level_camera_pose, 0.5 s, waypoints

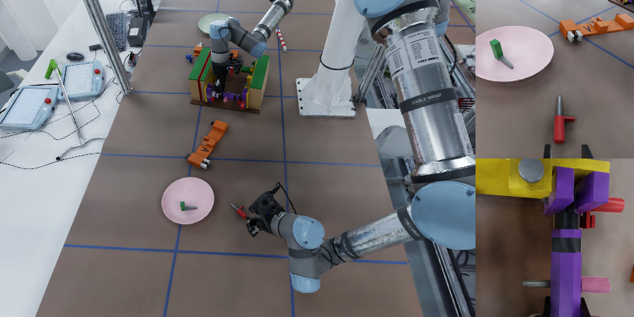R -81 962 1054, 1 98 -21, -21 -20 -96, 31. L 50 950 430, -43 76 50, 70 -7 71, 36. Camera 1026, 0 82 58, 100 0 0
R480741514501598479479480404031 L513738357457576550570493571036

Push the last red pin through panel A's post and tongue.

R480741514501598479479480404000 L512740355456574550575500566036
